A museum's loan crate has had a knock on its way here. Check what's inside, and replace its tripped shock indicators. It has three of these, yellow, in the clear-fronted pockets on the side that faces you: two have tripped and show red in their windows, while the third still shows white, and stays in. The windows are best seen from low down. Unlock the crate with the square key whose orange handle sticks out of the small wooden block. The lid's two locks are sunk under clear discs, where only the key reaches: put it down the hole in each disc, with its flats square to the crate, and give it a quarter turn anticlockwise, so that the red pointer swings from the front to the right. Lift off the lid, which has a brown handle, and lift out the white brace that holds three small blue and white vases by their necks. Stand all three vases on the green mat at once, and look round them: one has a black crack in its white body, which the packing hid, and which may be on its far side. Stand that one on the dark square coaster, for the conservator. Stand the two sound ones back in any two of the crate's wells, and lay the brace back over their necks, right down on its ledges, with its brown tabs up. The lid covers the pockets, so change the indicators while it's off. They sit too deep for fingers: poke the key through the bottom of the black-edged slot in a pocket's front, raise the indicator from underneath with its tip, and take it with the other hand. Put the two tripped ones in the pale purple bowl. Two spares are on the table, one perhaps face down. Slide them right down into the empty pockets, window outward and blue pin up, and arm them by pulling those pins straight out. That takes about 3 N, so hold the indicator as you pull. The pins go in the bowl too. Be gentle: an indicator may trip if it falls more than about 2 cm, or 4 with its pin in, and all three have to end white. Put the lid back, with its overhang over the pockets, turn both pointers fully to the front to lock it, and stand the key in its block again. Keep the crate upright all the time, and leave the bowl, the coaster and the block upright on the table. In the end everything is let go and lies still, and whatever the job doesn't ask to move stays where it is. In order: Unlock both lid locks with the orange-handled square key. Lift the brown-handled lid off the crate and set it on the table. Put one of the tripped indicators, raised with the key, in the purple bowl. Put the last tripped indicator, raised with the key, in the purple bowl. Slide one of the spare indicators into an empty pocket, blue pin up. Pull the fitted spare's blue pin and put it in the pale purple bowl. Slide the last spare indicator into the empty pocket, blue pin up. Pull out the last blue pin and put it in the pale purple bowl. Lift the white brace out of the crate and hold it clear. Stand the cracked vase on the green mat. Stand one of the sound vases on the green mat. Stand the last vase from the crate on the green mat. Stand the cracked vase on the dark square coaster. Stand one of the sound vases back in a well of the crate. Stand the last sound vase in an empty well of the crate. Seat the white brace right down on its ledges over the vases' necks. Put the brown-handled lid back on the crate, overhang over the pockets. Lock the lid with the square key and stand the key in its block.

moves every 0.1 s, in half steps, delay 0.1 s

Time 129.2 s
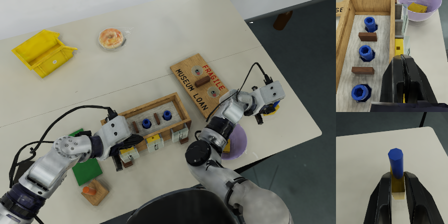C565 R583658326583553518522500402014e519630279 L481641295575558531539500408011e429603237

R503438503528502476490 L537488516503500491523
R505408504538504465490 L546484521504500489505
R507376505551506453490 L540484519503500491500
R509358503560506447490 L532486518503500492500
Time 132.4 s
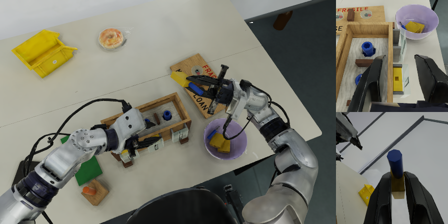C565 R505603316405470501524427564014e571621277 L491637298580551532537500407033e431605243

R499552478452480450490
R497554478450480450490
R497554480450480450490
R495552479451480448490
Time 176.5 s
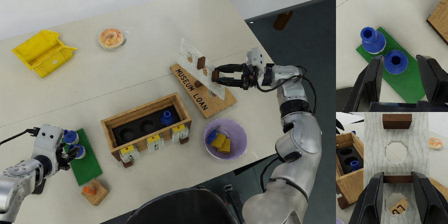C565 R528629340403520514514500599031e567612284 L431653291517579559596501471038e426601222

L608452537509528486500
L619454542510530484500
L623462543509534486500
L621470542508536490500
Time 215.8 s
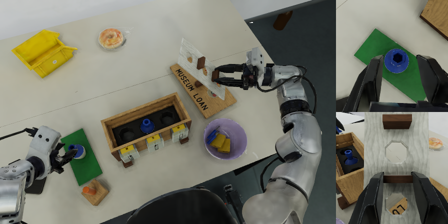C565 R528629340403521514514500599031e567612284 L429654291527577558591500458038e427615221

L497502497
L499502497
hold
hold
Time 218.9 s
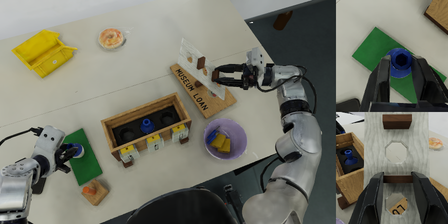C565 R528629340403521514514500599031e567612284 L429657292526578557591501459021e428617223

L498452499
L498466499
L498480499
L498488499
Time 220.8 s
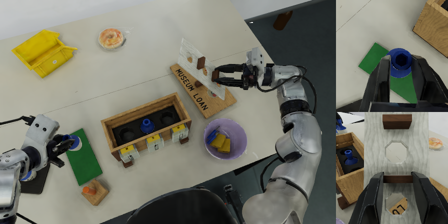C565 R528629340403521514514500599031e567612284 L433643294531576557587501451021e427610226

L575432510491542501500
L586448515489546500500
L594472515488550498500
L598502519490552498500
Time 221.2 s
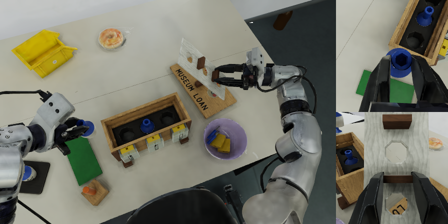C565 R528629340403521514514500599031e567612284 L449628299546576546570501428021e428603236

L596518522494552500500
L576532519495542502500
L556536516497532503500
L528534510497516501500
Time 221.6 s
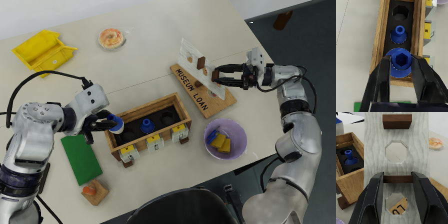C565 R528629340403521514514500599031e567612284 L465630302558576528546498411021e432603246

L515528506499508502500
L504520501
L504512501
L504506501
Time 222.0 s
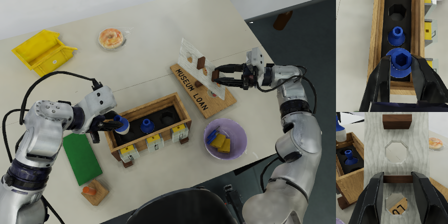C565 R528629340403521514514500599031e567612284 L467633303559577525542497409021e434605248

L504506501
L504506499
L502504501
hold
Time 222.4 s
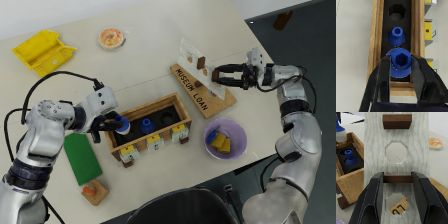C565 R528629340403521514514500599032e567612284 L467634303559577524541497409021e434605248

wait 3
L500504500
L500508500
L500522500
L500534500502500501500
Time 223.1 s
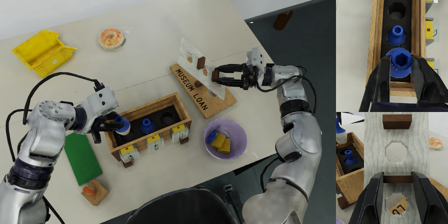C565 R528629340403521514514500599032e567612284 L467636303559577524541497409021e434606248

L502544501
L502544501504500499500
L504544501
L504542501
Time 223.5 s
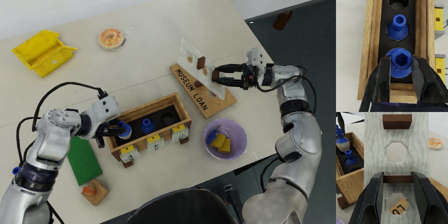C565 R528629340403521514514500599032e567612284 L467644303559577524542497409021e434611247

L503536503
L501534503
L501528503
L502522501
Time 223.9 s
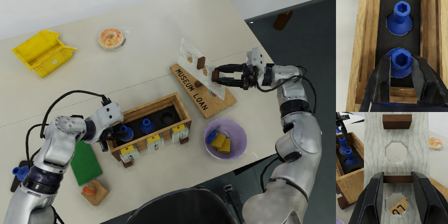C565 R528629340403521514514500599032e567612284 L467652303559577525542498409021e434615246

L502512501
L500508500
hold
hold
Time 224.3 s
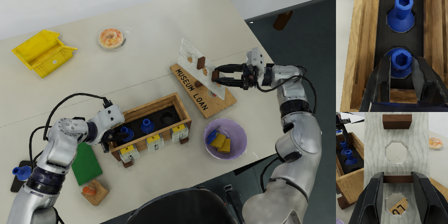C565 R528629340403521514514500599032e567612284 L467654303559577526542498409021e434616245

L503500499502500501518
L503500499500500500518
L503500499500502500511
hold
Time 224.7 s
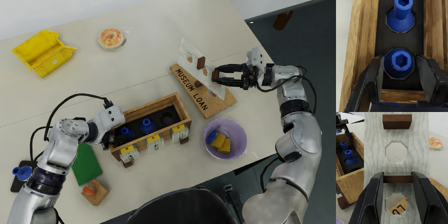C565 R528629340403521514514500599032e567612284 L467654303559577526542499409037e434616245

hold
hold
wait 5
R494500498501498496490 L500492500
R488502493503496492490 L498486499
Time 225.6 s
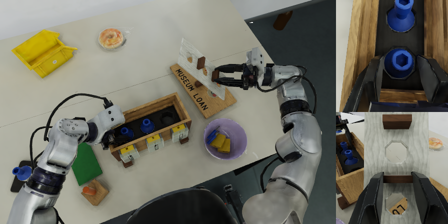C565 R528629340403520514514499599032e568612284 L467654304559577526542499409038e434616245

R465506479507488481490 L494470498
R448510466510484472490 L491458497
R422514450513474458490 L484446490504494495500
R405518440517470449490 L478442484506490489500
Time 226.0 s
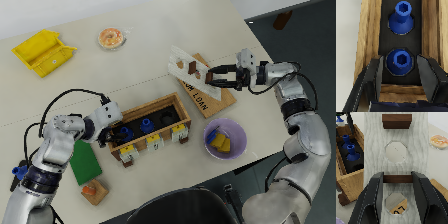C565 R520630335406534508505492600032e570608283 L465648303558577527542500409038e433614243

R391522432521466442490 L465446472515482476540
R390526428523464438490 L456454463523474466540
R395528432523466438490 L447454457535468457529
R402532436523470438490 L447444459543466452510
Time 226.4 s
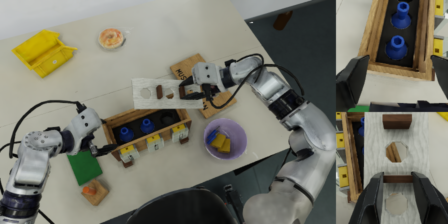C565 R502631324420560495481482596032e568602285 L458644297564566540554499416075e429615233

R426532452519478449490 L449442464544468456500
R447530466515484459490e434496529 L453438472544470463500
R473524486509494476490e460506517 L464446482535478474500
R485512499507498488490 L474458490526484482500
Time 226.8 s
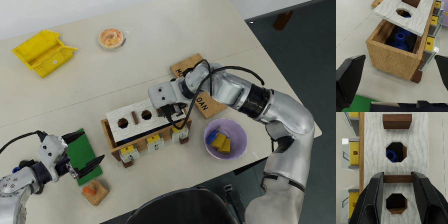C565 R488638313444582489459484590032e557599291 L449638290566536566571499430081e429619213

R495496509507500498490 L488472498514492490500
R493492506506498500490 L494488498506496496500
R495490507506500502490 L497496497
R493490506 L499500496
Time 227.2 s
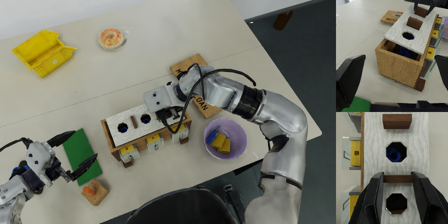C565 R488639313446583490459483589032e555600292 L448634290565529570573501432081e430620210

R493490506 L499502496
R495490507 L499502496
R494490504
R497494503
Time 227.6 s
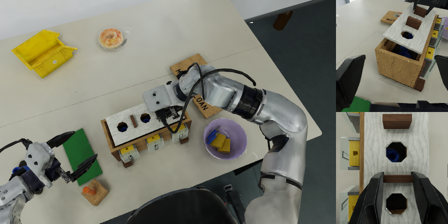C565 R488638314445583491459482589031e555600292 L448634290565529570573500432081e430620210

R497496501
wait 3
R500502500
R499504502
R499508502
R501512503501500503490
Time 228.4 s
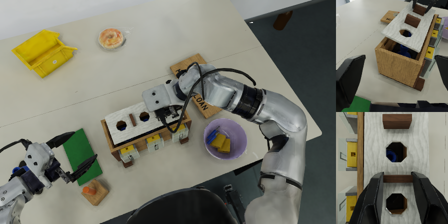C565 R487637314445583493459480589031e555600292 L448634289565529570574500432081e430620209

R501514503
R502512501
R502512501
R503518497
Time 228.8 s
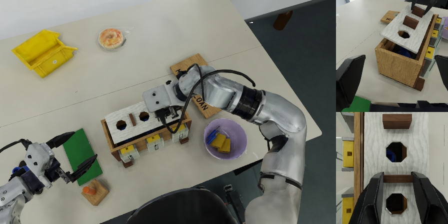C565 R487639315444582494460479589031e555601292 L448634289565529570574500432081e430620209

R505516491
R508512484
R508512490488498493490
R505514498476500489490
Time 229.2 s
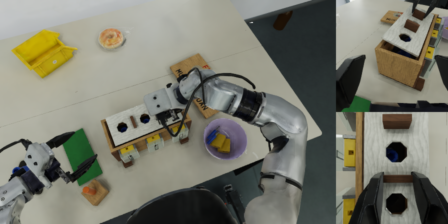C565 R488641313444583493459480589031e554602292 L448634289565529570574500432081e430620209

R501518503469500486490
R503520503467500486490
R505518504478500490490
R505516504489502494490
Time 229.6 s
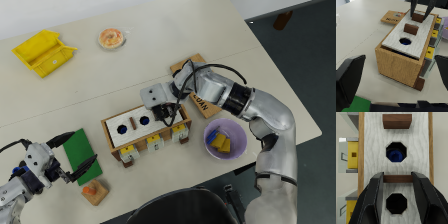C565 R487643313449584480458497591031e550602293 L448634289565529570574500432081e430620209

R506516502
R502518501
R504526499
R504532499
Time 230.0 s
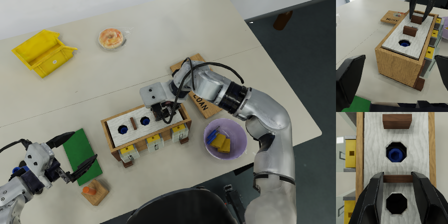C565 R487645314450584478458499591031e548603293 L448634289565529570574500432081e430620209

R504534499
R502534501
R504528501
R504524501
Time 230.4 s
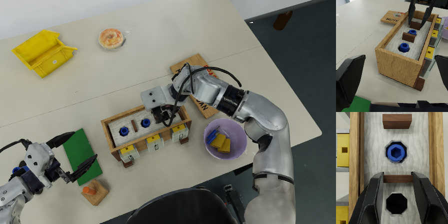C565 R487649314450584477458500591031e548605293 L448634289565529570574500432081e430620209

R504516499
R504514499
R504512499
R504512501
R504512501
R504512501
R504510499
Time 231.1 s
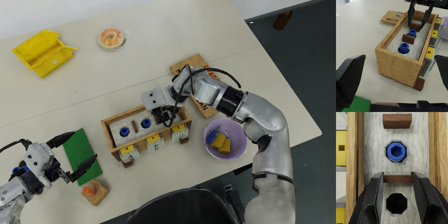C565 R487651314450584477458500591032e548606293 L448634289565529570574500432081e430620209

R503508499
R502506501
R502506501
R502506501
R503506499
R503506499
R503506499
R502506501
R502506501
R502506501
R502506501
R503506499498500499515
R503506499498500499515
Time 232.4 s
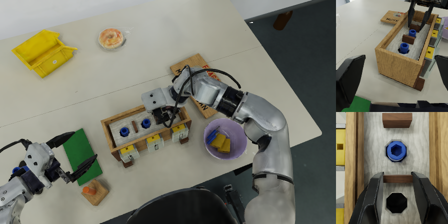C565 R487651314450584478458500591033e548606293 L448634289565529570574500432081e430620209

R503504499498500499512
R499494497
R499494497
R499494497
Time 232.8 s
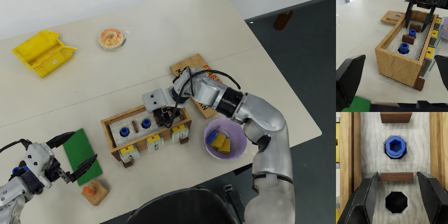C565 R488653314451584478459500591045e548607293 L448634289565529570574500432081e430620209

R498494499
R497486501
R497478501
R501468503
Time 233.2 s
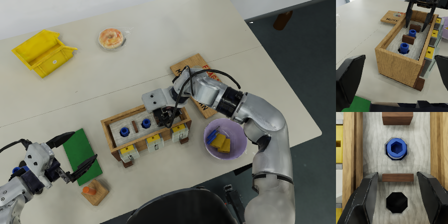C565 R487651314451584477458500591045e548606293 L448634289565529570574500432081e430620209

R505460504
R508450503
R509442503
R519448513501512504500
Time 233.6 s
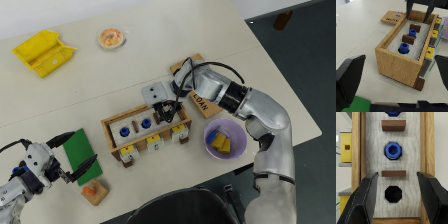C565 R488644315451585479458499591045e549602293 L448634289565529570574500432081e430620209

R528456523500524506500
R542472541502542511537
R552482555503554516537
R563492568504566518523
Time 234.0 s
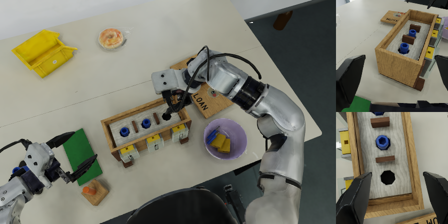C565 R497637323443582493480495598077e556600291 L448634289565529570574500432081e430620209

R565498573503570520505
R567510573505572521500
R567520573505574521500
R566538569507574522500
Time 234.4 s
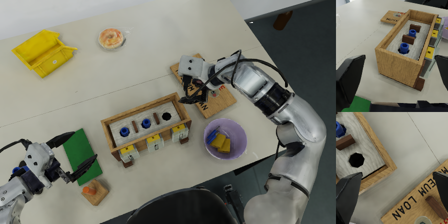C565 R510640337438575522525492597081e565604287 L448634289565529570574500432081e430620209

R564552568507574522500
R563564566509574522500e518570475
R561566567511574523500e504578478
R558560562510568521500
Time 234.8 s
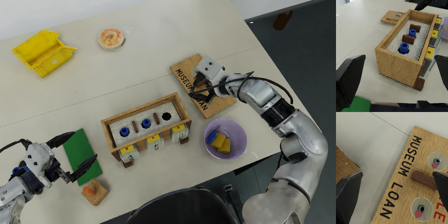C565 R521652346445569547561494579081e569612283 L448634289565529570574500432081e430620209

R556546561511560517500
R542534541507542511500
R533526527504530506500
R519514511503516503500
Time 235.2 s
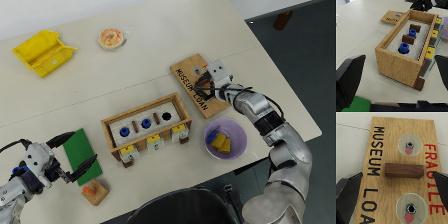C565 R529661355458562566583498555081e567622281 L448634289565529570574500432081e430620209

R509508503500506500500
R504504499
R503504497
R501506496
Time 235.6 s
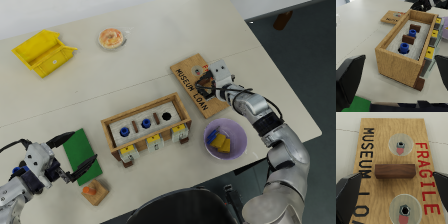C565 R531662356461561569586498551081e567623281 L448634289565529570574500432081e430620209

R499504496
R501504496
R499504496
R501504498
hold
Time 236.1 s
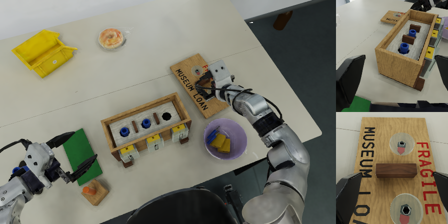C565 R530662356460561569586498551081e567623281 L448634289565529570574500432081e430620209

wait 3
L507502505497504503495
L514504509495506507495
L527516519487512519490
L540526525480518527490
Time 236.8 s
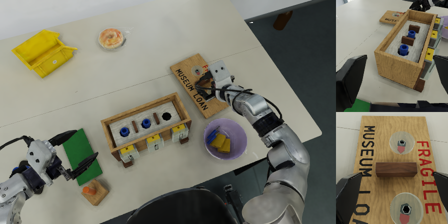C565 R531662356461561569586498551081e567623280 L449634291566531568571502430076e429619212

L556534533471524534490
L563546538464526540490
L568556540458530544490
L569562538455530547490
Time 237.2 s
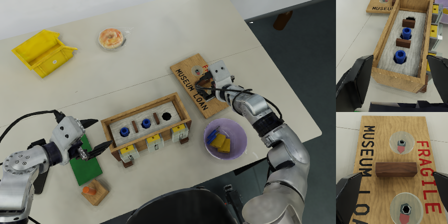C565 R531662356461561569586498551081e567623280 L462636299567556549555507417059e429614230

L555560535458524544490
L544554531463520542491
L526542522473514533495
L515528518483510524500
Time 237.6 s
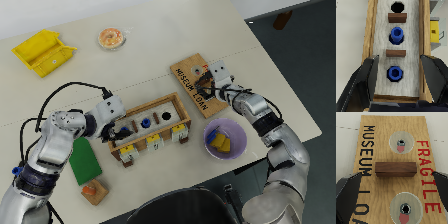C565 R531662356461561569586498551081e567623280 L472642305557578525539501408047e434610248

L503516510491504514500
L502504507497500508500
L501498504
L502494505
